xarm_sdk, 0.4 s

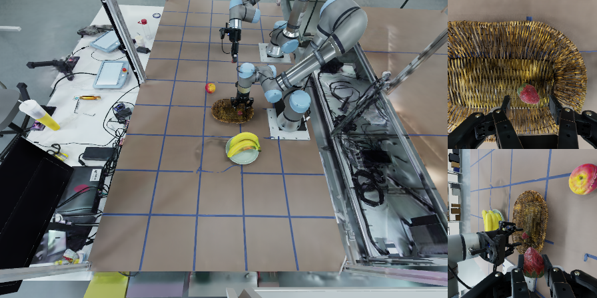R 367 64 244, -2 75 -66, 10 -66 -74, 28. L 316 303 62, 0 0 -100, -100 -1 0, 58. Camera 454 1131 1030, -3 -48 -88, -100 -1 4
right.set_servo_cartesian([366.8, 64.3, 244.1, -131.8, -3.6, 4.6])
right.set_gripper_position(271)
left.set_servo_cartesian([315.6, 302.8, 62.2, -180.0, 0.0, -89.5])
left.set_gripper_position(562)

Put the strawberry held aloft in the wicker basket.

right.set_servo_cartesian([396.1, 73.0, 282.2, -125.0, -0.2, 0.5])
right.set_gripper_position(0)
left.set_gripper_position(565)
